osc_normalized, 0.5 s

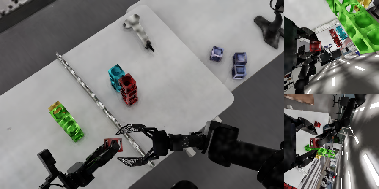R 366 -60 161, 59 81 -4, 79 -56 24, 72. L 378 -48 163, 10 -97 -23, -45 -25 86, 44. Camera 153 16 1167, 28 -23 -93, -64 -77 0

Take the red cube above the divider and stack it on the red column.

[0.035, 0.024, 0.006, 0.005, -0.006, -0.001, 1.00, 0.000, 0.001, -0.002, 0.000, 0.000, 0.000, 0.91]
